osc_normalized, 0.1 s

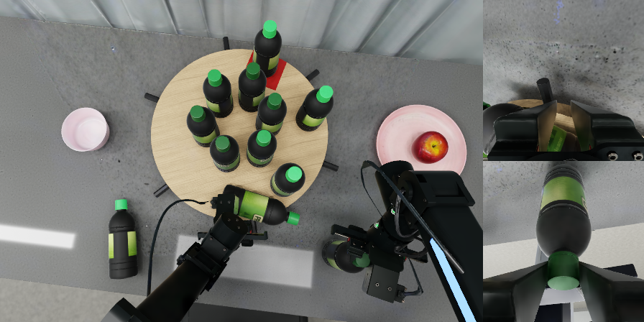R 235 -228 203, -48 16 -86, -32 -95 0, 29. L 298 2 39, 30 -35 -89, 1 93 -37, 18. Camera 314 1 853, 18 1 -98, 0 -100 -1

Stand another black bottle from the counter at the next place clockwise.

[-0.008, 0.004, -0.023, -0.002, -0.012, 0.002, 0.58, 0.000, 0.004, 0.021, 0.000, 0.005, 0.000, 0.56]
